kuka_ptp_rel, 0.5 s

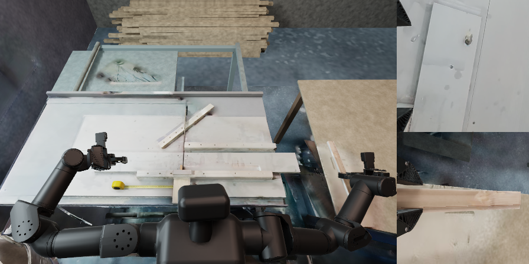R joints -5 -63 -31 -61 6 49 72, 362 -777 102, 50 0 -87, 1 -100 1, 36. L joints -106 93 -99 -109 146 59 61, 388 446 164, 34 7 -94, 20 -98 0, 108. Camera -108 4 1191, 56 0 -83, 1 -100 0

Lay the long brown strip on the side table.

R: PTP_REL {A1 -7.54, A2 4.37, A3 2.43, A4 9.84, A5 0.52, A6 -0.65, A7 -10.88}
R: GRIP(0.0)
L: PTP_REL {A1 -0.03, A2 0.04, A3 0.05, A4 0.02, A5 -0.05, A6 0.08, A7 -0.03}
